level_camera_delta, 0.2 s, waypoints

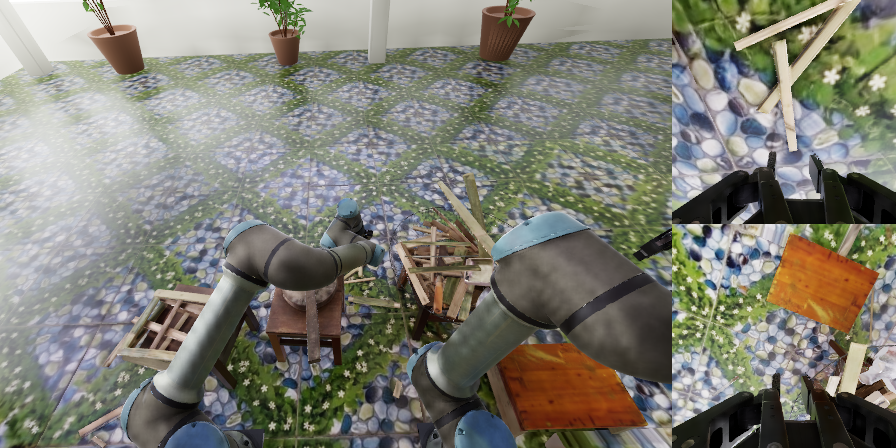R 743 619 465, -7 99 16, -93 -1 -37, 24. L 75 1037 878, 17 93 31, -97 10 22, 38. Camera 1150, -2 73 69, 100 3 0

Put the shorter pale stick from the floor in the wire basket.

R500500500500501500501 L500555513507483503499
